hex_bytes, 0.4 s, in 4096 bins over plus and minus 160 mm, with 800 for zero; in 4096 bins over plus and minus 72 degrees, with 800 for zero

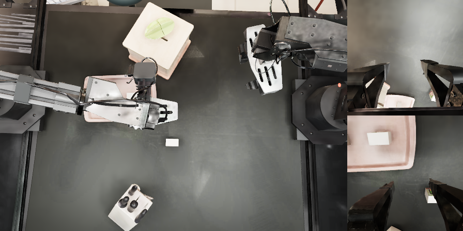R -62 669 93, -1 99 14, 100 1 3, 52. L 189 613 195, 0 100 0, 23 0 -97, 52. Camera 766, 1 99 14, 100 -1 0

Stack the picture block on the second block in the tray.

51DA3D9097FC7F4810000800800800800800800000
